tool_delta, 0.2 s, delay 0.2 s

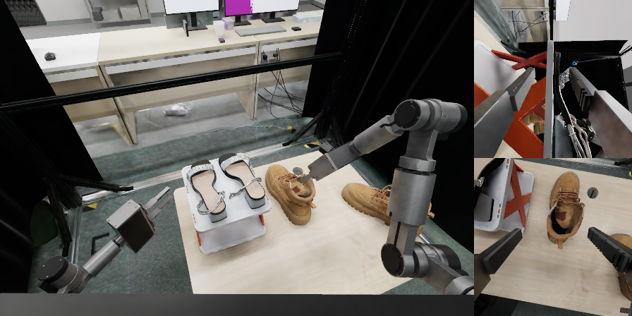R 231 506 423, -21 92 34, 86 1 51, 78. L -220 606 417, 54 1 84, 0 -100 0, 40. Base. Camera 779, 0 72 69, 100 -1 0

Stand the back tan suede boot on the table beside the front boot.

R435584497503500493489 L500500500500500500501 B500500500
